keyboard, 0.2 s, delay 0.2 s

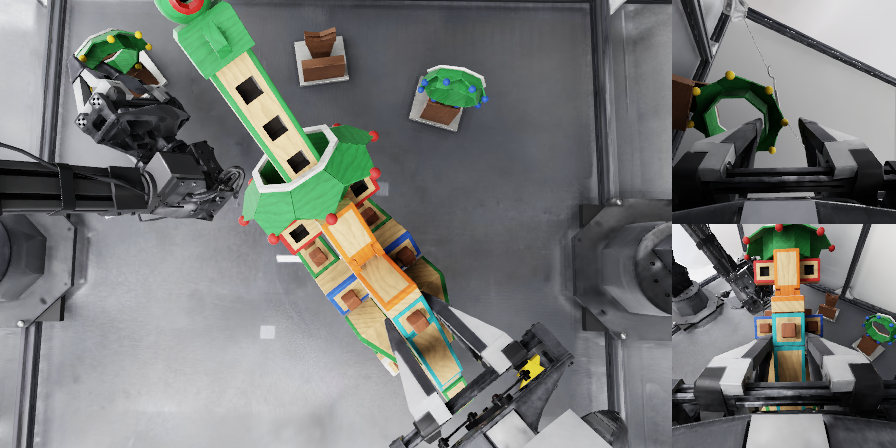R 68 406 -42, -58 35 74, 79 1 62, 31. L -294 555 240, -69 -6 72, -24 -92 -31, 39. Camera 712, 1 100 9, 100 -1 0

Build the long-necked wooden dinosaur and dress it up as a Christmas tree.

R> x31 L> a7 r12 s10 i1 q3 l7
